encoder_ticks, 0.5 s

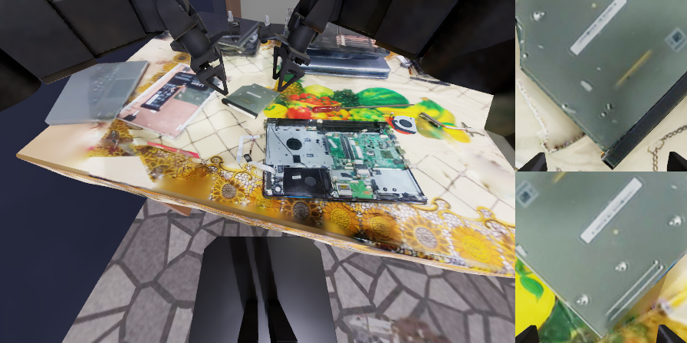R joints -91 12 94 -41 -86 72 60, 676 -34 52, -6 37 -93, 98 18 1, 64. L joints 88 -34 -88 69 88 -44 -67, 650 130 58, 8 -39 -92, -98 -18 -1, 68. Torso joints 160. Base. Camera 219 27 295, 50 0 -87, 1 -100 0
1012,2186,3118,1586,1067,2864,2736,64,3055,1663,1048,2833,3049,1543,1288,68,160,0,0,2048

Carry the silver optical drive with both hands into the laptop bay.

1048,2179,3089,1608,1140,2883,2696,65,3024,1666,1046,2826,3009,1540,1322,68,160,0,0,2048
